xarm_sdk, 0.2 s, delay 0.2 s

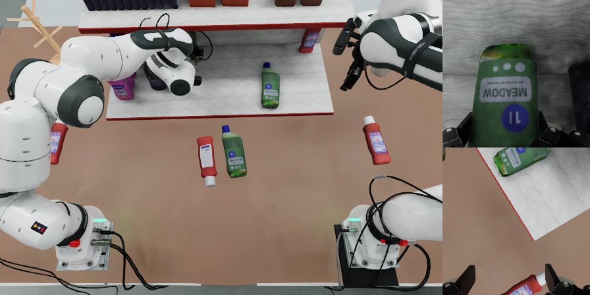R 431 -402 311, 0 -1 -100, 87 -49 0, 89. L 742 162 114, 89 3 -46, -3 100 0, 78. Camera -94 15 1044, 36 0 -93, 0 -100 0
right.set_servo_cartesian([431.0, -402.1, 310.8, 179.9, 0.3, 60.4])
right.set_gripper_position(849)
left.set_servo_cartesian([741.6, 161.6, 114.5, -179.7, 62.8, -178.0])
left.set_gripper_position(752)

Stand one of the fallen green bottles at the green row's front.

right.set_gripper_position(847)
left.set_servo_cartesian([743.9, 166.2, 111.1, -181.4, 62.0, -179.6])
left.set_gripper_position(376)
